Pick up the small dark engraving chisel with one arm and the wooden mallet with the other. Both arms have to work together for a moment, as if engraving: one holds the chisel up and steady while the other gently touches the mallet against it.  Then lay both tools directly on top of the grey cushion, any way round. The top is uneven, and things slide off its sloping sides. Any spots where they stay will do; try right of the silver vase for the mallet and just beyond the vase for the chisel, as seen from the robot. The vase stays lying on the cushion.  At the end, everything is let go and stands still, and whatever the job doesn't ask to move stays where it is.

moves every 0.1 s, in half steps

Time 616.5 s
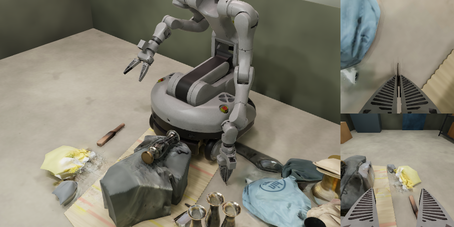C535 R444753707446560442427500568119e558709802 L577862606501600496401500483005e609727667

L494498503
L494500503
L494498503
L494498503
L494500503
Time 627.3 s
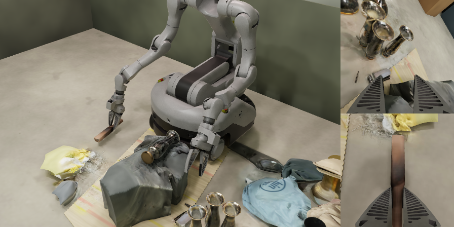C535 R405857723476595480416490553027e494729758 L528803558470575440421446472079e612728671

R505504512
R504504510
R504504510
R504504510
R504504507
R503502506
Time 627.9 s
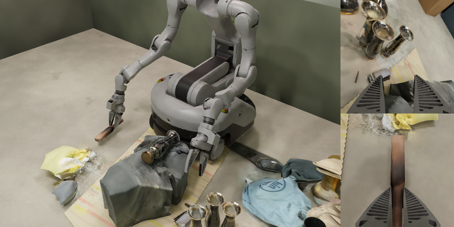C535 R405857724476595480416490553027e494729758 L528803558470575440421446472079e612728671

hold
hold
hold
hold
R506500492496500498490e503500503
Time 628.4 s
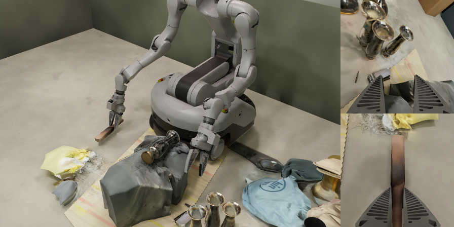C535 R406857725477595480416490553027e494729758 L528803558470575440421446472079e612728671

R523498471489504494490e506502503
R541494441478508488490e511502503
R558486412467512481490e514504504
R572472389456516475490e520504507
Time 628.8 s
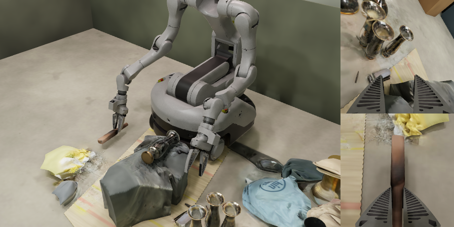C535 R416855711485592464419509558027e496729759 L528803558470575440421446472079e612728671

R577448371448518472490e524506508
R573422358442518472490e528506507
R567394353436518471490e531506507
R553364360433518471490e531506510
